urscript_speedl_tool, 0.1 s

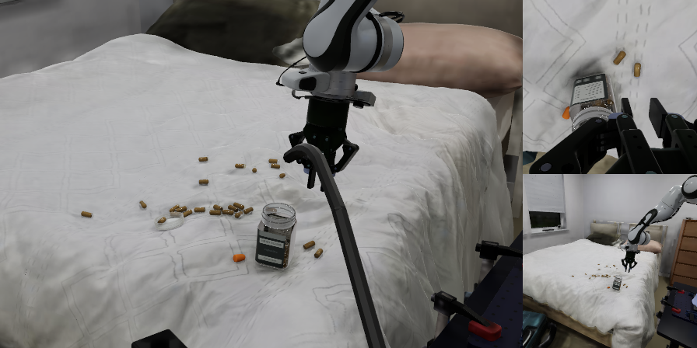R 107 537 1224, -11 98 -14, 87 3 -49, 24. Camera 687, 0 39 92, 100 0 0

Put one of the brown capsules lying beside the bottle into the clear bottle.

speedl(in_tool([0.067, 0.036, 0.052, -0.07, -0.24, 0.02]), a=5)
rq_move(186)
